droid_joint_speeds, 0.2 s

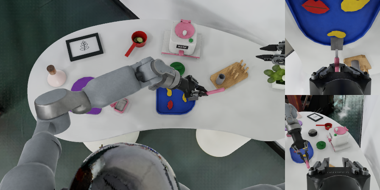R joints 12 21 -56 59 51 -4 -72, 563 -424 242, 37 68 -64, 88 -48 0, 35. L joints 15 -79 49 -64 144 -19 -33, 479 -262 48, 1 -79 -61, 100 2 -1, 14. Camera 2 -20 1143, 39 2 -92, 4 -100 0

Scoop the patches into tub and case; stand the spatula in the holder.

[0.00, 0.00, 0.00, 0.00, 0.00, 0.00, 0.00, 0.65, -0.21, -0.03, 0.15, -0.13, 0.09, -0.62, 0.03, 1.00]
